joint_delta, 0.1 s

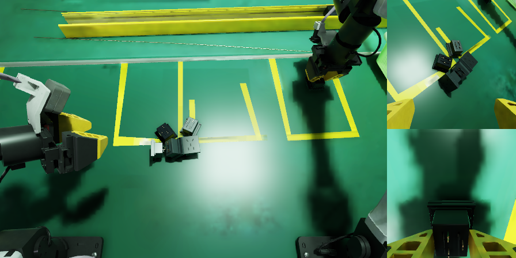R joints -3 130 107 -69 0 -6, 431 -331 39, -4 1 -100, 6 -100 -1, 27. L joints 3 51 38 -45 47 18, 213 200 171, 41 -71 -57, -59 -68 43, 71. Camera 52 13 563, 39 0 -92, 0 -100 0

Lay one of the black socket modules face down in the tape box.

R500505500506500500473 L500500500500500500499
